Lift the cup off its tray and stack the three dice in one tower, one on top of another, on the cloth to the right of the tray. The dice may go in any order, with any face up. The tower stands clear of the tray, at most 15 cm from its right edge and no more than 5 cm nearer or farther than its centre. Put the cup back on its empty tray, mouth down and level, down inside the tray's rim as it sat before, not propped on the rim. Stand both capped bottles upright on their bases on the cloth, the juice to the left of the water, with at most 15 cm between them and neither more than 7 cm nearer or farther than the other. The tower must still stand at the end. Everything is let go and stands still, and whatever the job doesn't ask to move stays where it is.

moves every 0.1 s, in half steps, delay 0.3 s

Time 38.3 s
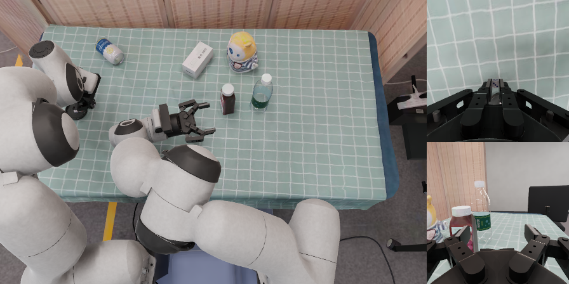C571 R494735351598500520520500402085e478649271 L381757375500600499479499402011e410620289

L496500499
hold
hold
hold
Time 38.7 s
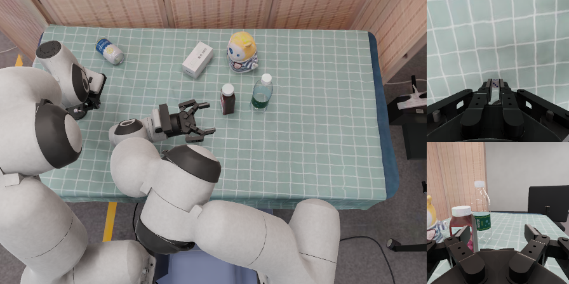C571 R494735351598500520520500402085e478649271 L385757375500600500479499402011e412619289

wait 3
L500514500
L500528500
L501534502
L501526504
L502514506
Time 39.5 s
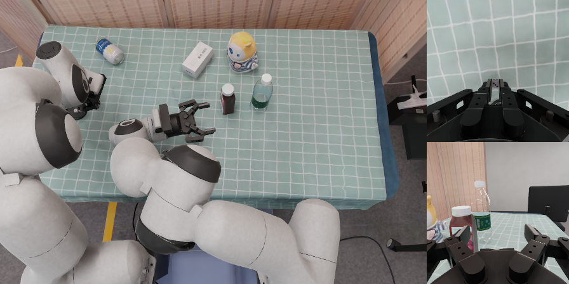C571 R494735351598500520520500402085e478649271 L384758374499600500479499402011e412620289

L501514504
L501518502
L501514502
L501508504
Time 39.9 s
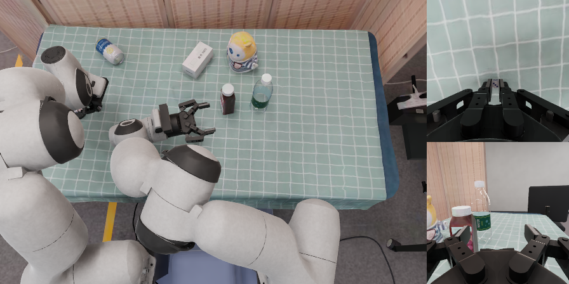C571 R494735351598500520520500402085e478649271 L384762374499600499479499402011e411622292

L501508504
L503510503
L501510502
L501504504
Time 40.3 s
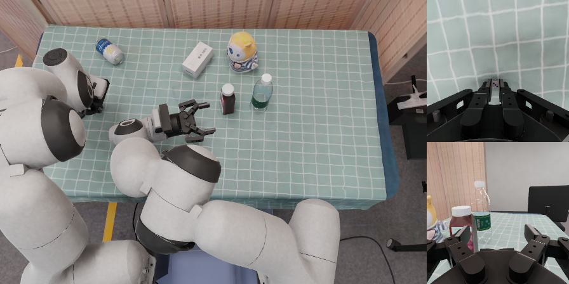C571 R494735351598500520520500402085e478649271 L384765374499600500479499402011e411623293

hold
hold
hold
hold
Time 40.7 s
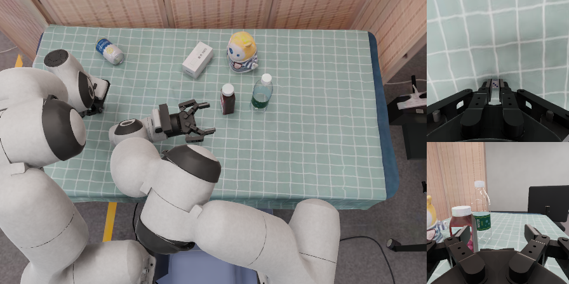C571 R494735351598500520520500402085e478649271 L384766374499600500479499402011e411624293

hold
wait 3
L500500500499502498514
L500500500499502498510
L499500498500500500510
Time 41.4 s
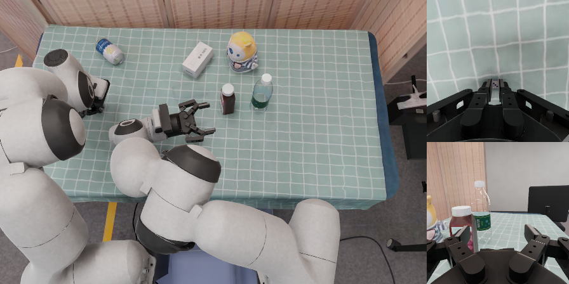C571 R494735351598500520520500402085e478649271 L384766375499600500479500402011e411624293

L500498500
L500480500
L498464499
L496432495500496500500
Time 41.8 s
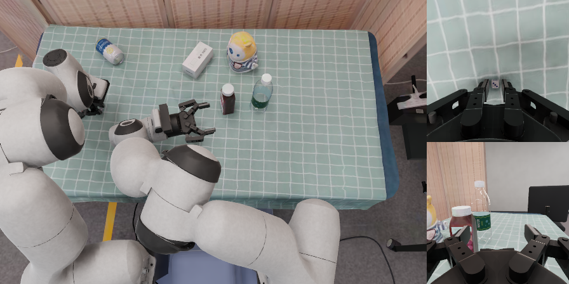C571 R494735351598500520520500402085e478649271 L384766375500600499479500402022e410624293

L498414494500494500500
L485396490500482500500
L469388488498470501500
L433460486498462501500
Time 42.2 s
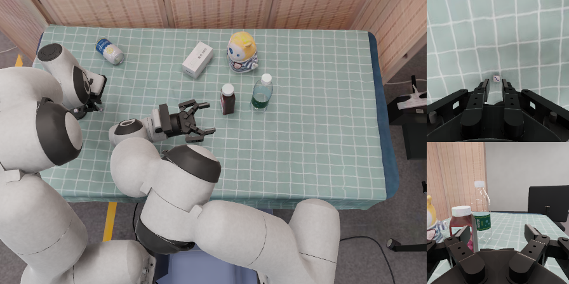C571 R494735351598500520520500402085e478649271 L384757375500600500480500402021e411620289

L413534488498458501500
L415590494498462501500
L433580505500470500500
L462530513502478499500
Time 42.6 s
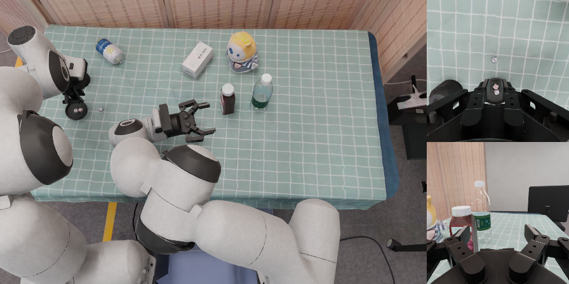C571 R494735351598500520520500402085e478649271 L375741373500600500504500400021e411614281

L471510509502482499500
L486502502500492500500
L496502501
hold
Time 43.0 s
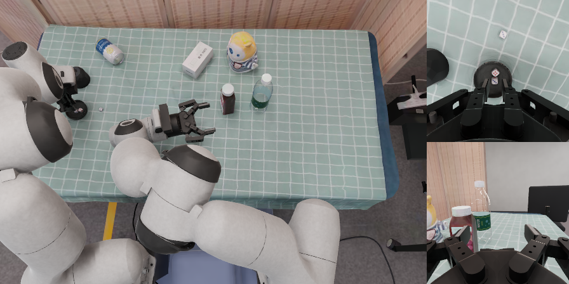C571 R494735351598500520520500402085e478649271 L363755373500600500525500403021e406621290

hold
hold
hold
L498514501500498500500
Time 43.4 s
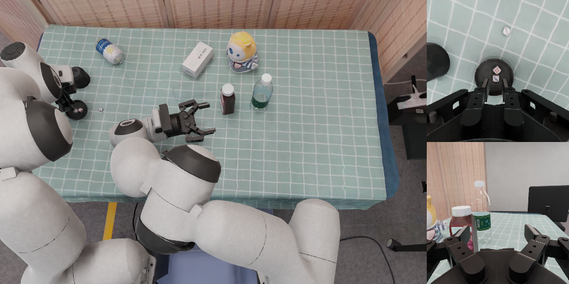C571 R494735351598500520520500402085e478649271 L362755373500600500527500404021e406622290

L500526500
L500526500
L501520502
L501514502
L501516502
L501514504
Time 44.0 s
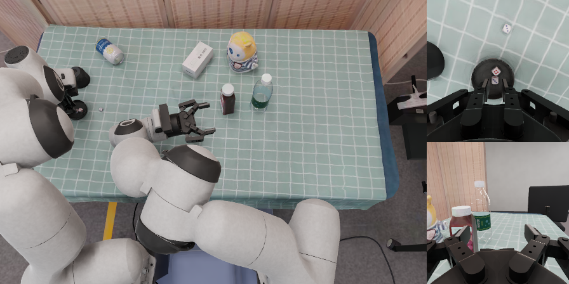C571 R494735351598500520520500402085e478649271 L361759373500600499528499404021e406624292

L501510504
L501510502
L500516500
L501514502
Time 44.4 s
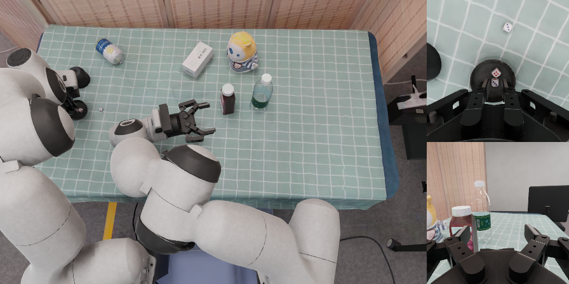C571 R494735351598500520520500402085e478649271 L361762373500600499528499404021e405625293

L501506504
hold
hold
hold
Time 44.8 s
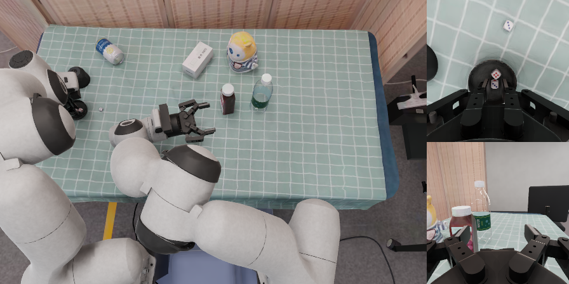C571 R494735351598500520520500402085e478649271 L361764373500600499528499404021e405627294

hold
L502500499500498500479
L500500500500498500479
L500502500500500500483
L500502500500500500489
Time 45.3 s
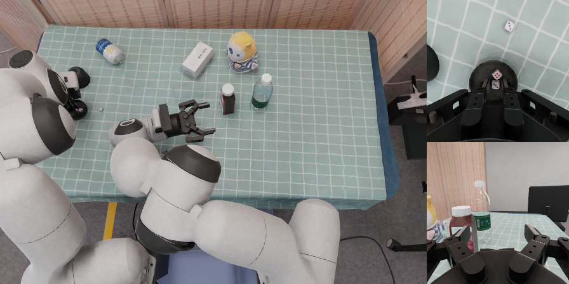C571 R494735351598500520520500402085e478649271 L361764373500600500528500404019e405627294

L500488500500500500489
L500474500500498500489
L517452501
L534440502
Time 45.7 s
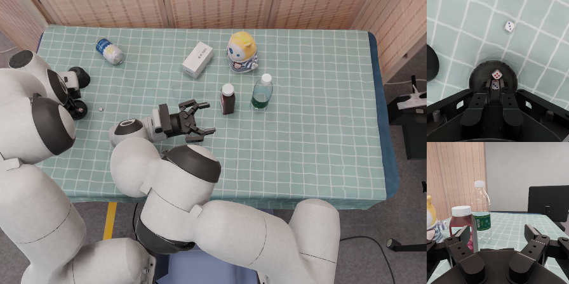C571 R494735351598500520520500402085e478649271 L361764373500600500528500404011e405626294

L564438510
L578440517
L579476506
L571508492
